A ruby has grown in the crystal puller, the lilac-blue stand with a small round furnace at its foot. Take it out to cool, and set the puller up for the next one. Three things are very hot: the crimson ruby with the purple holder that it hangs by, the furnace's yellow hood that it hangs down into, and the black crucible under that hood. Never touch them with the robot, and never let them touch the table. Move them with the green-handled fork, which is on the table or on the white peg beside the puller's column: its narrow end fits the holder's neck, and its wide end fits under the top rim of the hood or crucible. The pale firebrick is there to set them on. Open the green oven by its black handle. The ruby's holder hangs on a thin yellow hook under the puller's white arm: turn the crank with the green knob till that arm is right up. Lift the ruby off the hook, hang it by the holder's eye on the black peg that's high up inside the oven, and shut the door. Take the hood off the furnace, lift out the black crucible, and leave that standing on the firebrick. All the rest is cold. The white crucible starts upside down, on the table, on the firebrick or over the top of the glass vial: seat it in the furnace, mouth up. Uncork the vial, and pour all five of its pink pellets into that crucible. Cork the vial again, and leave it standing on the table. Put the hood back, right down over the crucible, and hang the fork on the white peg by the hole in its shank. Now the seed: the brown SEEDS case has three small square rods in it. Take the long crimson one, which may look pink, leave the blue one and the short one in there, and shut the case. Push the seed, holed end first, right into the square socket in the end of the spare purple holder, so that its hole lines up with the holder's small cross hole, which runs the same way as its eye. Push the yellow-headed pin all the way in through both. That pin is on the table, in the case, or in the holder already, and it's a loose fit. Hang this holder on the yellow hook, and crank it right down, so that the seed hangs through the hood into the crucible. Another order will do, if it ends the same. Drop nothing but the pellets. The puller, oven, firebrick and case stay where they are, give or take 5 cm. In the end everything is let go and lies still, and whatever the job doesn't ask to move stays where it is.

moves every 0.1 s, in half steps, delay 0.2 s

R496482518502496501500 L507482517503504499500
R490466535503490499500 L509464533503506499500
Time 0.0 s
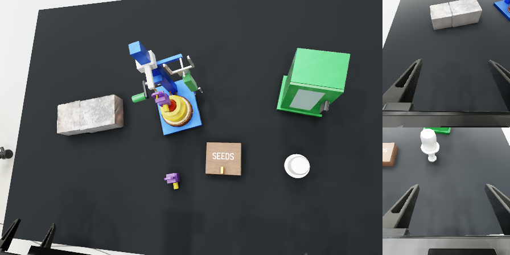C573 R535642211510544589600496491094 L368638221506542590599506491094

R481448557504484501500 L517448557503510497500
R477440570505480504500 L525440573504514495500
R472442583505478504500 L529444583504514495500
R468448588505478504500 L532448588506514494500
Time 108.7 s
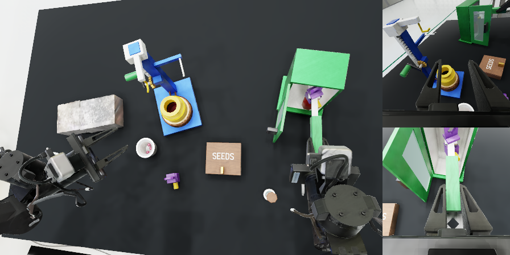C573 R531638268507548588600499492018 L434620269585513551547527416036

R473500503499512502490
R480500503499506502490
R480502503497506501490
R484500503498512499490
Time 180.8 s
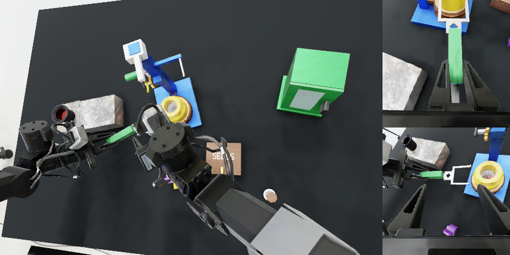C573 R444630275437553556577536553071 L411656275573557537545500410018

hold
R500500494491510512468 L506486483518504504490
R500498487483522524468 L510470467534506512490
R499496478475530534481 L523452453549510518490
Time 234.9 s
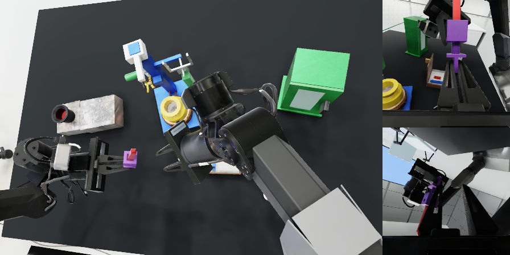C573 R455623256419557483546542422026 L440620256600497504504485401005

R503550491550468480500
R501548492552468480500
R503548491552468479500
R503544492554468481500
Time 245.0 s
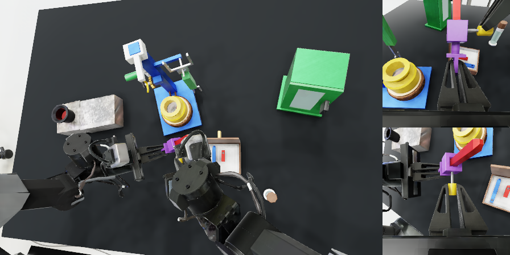C573 R460634259448565555584548524011 L452643265593525526526503403005

R495500515
R496500516
R497500514
R497500509
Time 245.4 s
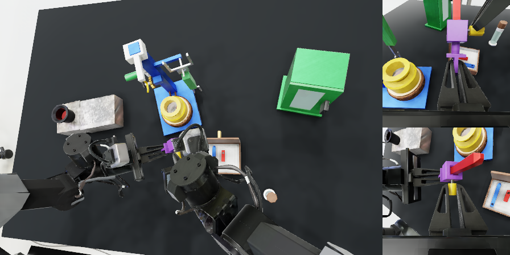C573 R459634262448565555584548524011 L452643265593525526526503403005

R498500506
hold
hold
hold
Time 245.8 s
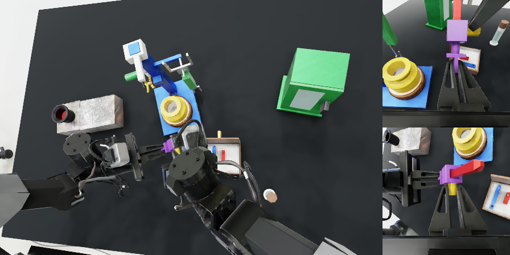C573 R459634263448566555585548524011 L452643265593526527527503404005

hold
R499500502500500500533
R499500502500500500533
R499498502499500502525
R500498500499500502507
hold
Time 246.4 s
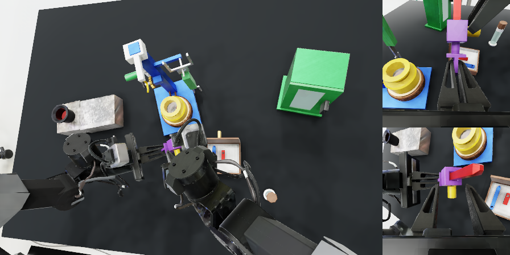C573 R459634264448565555585548524039 L452643265593525526526503403005

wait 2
R505496491
R507492486
R516480478501498498500 L498498499497500501496
R524472470502496494500 L499496497496498501496
R536468472509484486500 L504494489480496501496
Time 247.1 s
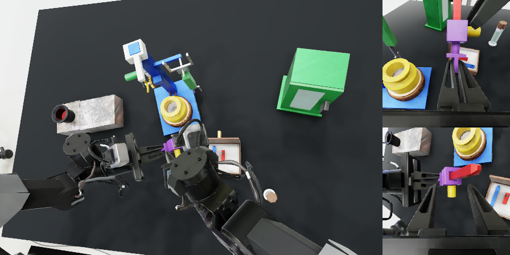C573 R460633263448565555584548524043 L452643265593526526526502403005

R542468477514474479500 L508490477467494503496
R547480481519466471500 L513484464452492508496
R549488484522458463500 L516480455443490509496
R547492483523456461500 L518474449440490508496
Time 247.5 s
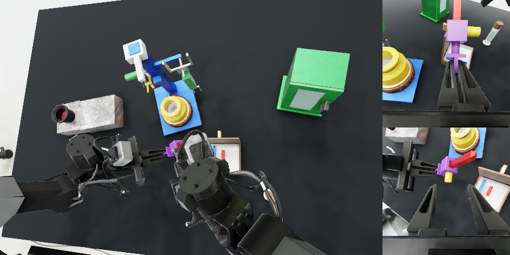C573 R467629257449569552586534539043 L453645261591535523530484406005

R542492483523456461500 L519476447439490510496
R533494480523454461500 L519480447439492510496
R526496480523452461500 L521482448437492509496
R519500477520450463500 L521484448437490509496
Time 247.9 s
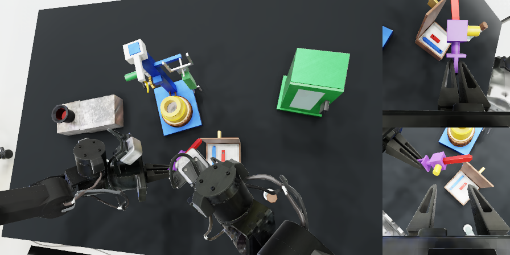C573 R475629253453575547571500570043 L456644251585551510541447426005

R511502476519450464500 L521486448439492510496
R499506474519448464500 L518492451443494509496
R491510471519446464500 L518494456445494510496
R481514470517446466500 L514496462457494508496
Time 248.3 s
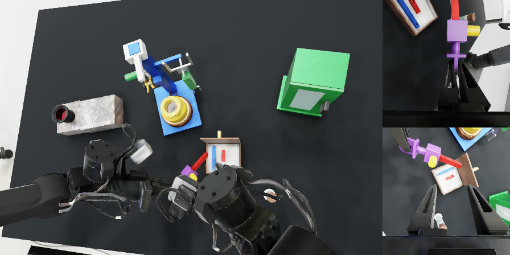C573 R479629249459581543536471589043 L459641240581558492550423460005

R476518468517446466500 L513498471468496506496
R470518470516446468500 L507500479477498504496
R467518469514446467500 L505500487484500503496
R468518471513452471500 L502498494491500501496
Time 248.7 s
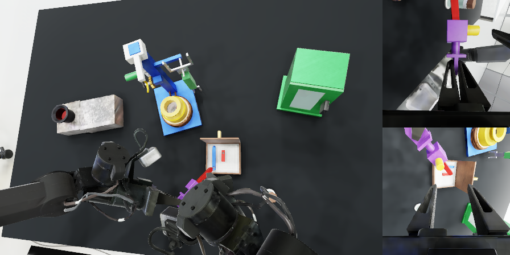C573 R477632244465585540491455589043 L462641234579557478556418485005

R469516474511458476500 L501498496
R475512480507468481500
R479510486505476487500
R486506491503486492500
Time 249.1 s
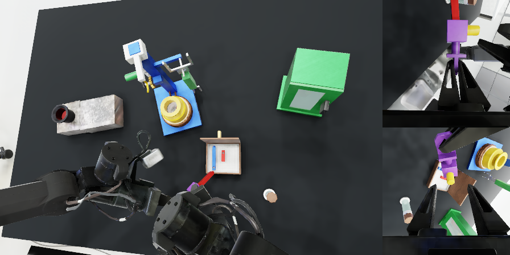C573 R472635239470588537455452575043 L462640232578557476556418489005

R492504493502492494500
R495500496501494496500
R497500497
hold
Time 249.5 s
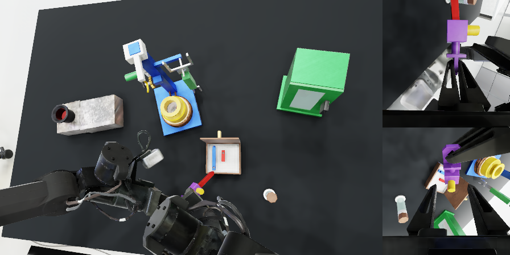C573 R470636238471589536446454570043 L462640232579557476556418490005

hold
R497510501
R496522505
R495530509
R497532509
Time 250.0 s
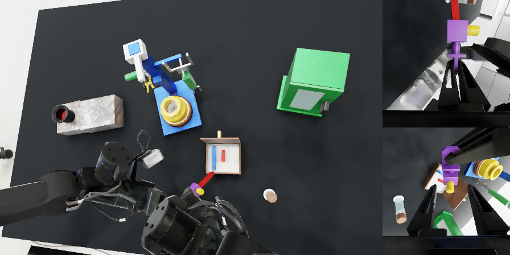C573 R469636238470588537445453569043 L462640232578557475556418490005

R497526509
R499516504
R499514504
R498514506
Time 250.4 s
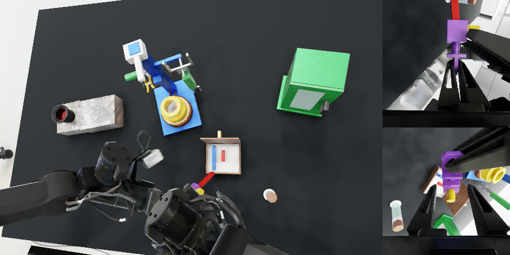C573 R468641240471588537445453569043 L462640232578557475556418490005

R498518506
R499516504
R499514504
R499512504
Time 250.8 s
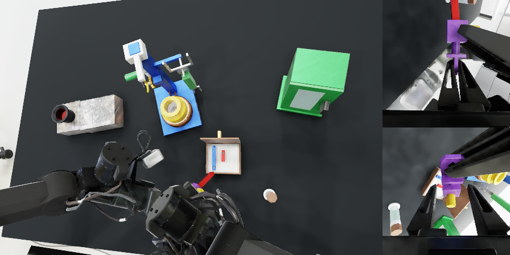C573 R467643241471588537445453569043 L462640232578557475556418490005

R501508503
R502506501
R502504501
R503504499
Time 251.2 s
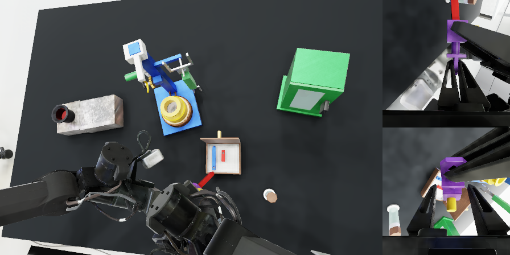C573 R467644241471588537445453569043 L462640232578557475556418490005

hold
R500502500498500499460
R500500500500500500460
R500502500501500498471
R500500500500500500477
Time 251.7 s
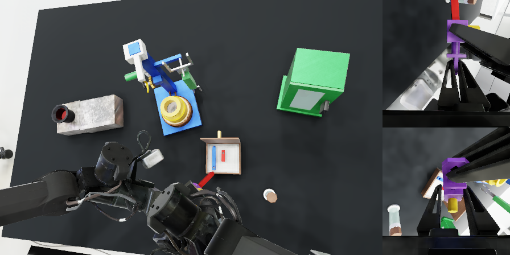C573 R467645241471589536444454569026 L462640232578557475556418490005

R500500500500500500477
R500500500500500500477
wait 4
L499500502500500500522
L501500503500498500522
L499502502500498500515
hold
